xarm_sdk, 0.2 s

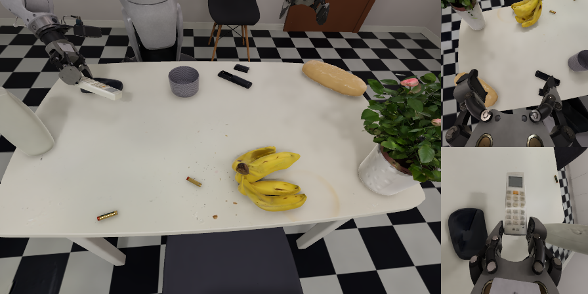R 342 -228 99, 66 39 -64, 74 -46 49, 50. L 355 452 230, 75 -30 -59, -37 -93 1, 121. Camera 990 -12 541, -56 21 -80, 27 96 6
right.set_servo_cartesian([342.1, -228.4, 98.6, 142.7, -36.2, 82.4])
right.set_gripper_position(352)
left.set_servo_cartesian([354.8, 452.3, 230.0, 179.4, -54.0, -21.1])
left.set_gripper_position(850)

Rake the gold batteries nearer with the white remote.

right.set_servo_cartesian([401.8, -221.4, 117.3, 132.4, -23.2, 96.7])
right.set_gripper_position(56)
